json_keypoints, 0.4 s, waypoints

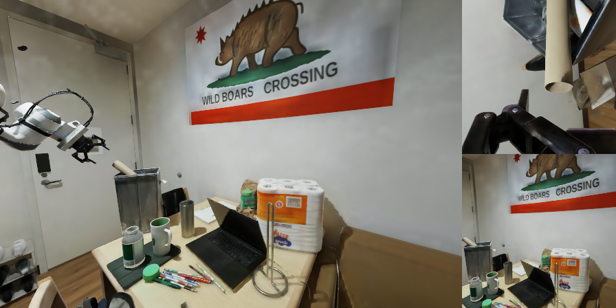R 514 578 457, 74 3 -67, -67 12 -73, 89. Camera 299 -544 565, 75 66 -11, 66 -75 -1
{"arm": {"points": [425.6, 574.0, 538.1, 550.7, 571.0, 497.0, 477.8, 584.2, 417.6]}}

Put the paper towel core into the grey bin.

{"arm": {"points": [425.2, 577.1, 539.8, 550.4, 573.9, 498.9, 477.8, 586.9, 419.4]}}
